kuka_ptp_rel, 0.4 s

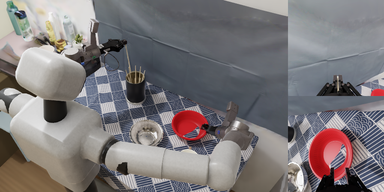R joints -64 107 34 -78 105 33 31, 470 -394 106, 41 53 -75, 17 -85 -50, 26. L joints -24 5 9 -125 -26 61 1, 534 82 406, 88 -47 -5, -46 -88 12, 3. Camera -336 -506 1154, 60 33 -73, 49 -87 0

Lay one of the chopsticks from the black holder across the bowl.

R: PTP_REL {A1 -6.00, A2 5.01, A3 0.12, A4 8.78, A5 2.20, A6 -2.85, A7 5.53}
R: GRIP(26.8)
L: PTP_REL {A1 -12.82, A2 0.46, A3 2.93, A4 1.26, A5 -41.18, A6 5.62, A7 41.73}
L: GRIP(0.0)
